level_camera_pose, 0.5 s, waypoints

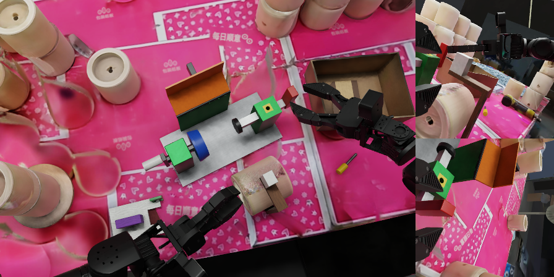R 239 832 321, -70 46 54, 62 1 79, 56. L 67 841 67, 78 11 62, 19 90 -39, 47. Camera 1021, 0 97 25, 100 0 0
R560708330430546554562501579056 L517710267578511562519590461047

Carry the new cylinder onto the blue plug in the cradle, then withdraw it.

R560708330430546554562501579055 L523705270581525554537550422057
